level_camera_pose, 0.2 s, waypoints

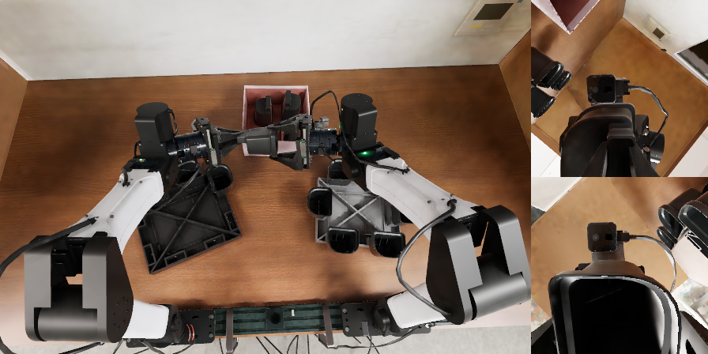R 13 570 312, -97 22 13, 8 76 -64, 66. L -59 571 328, 91 23 36, -6 -77 64, 11. Camera 794, -1 93 37, 100 1 0
R503643328403522513508576436066 L485643332591523536494423564011

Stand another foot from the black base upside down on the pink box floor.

R503642328403522513508577436076 L485643331591523535494424565000
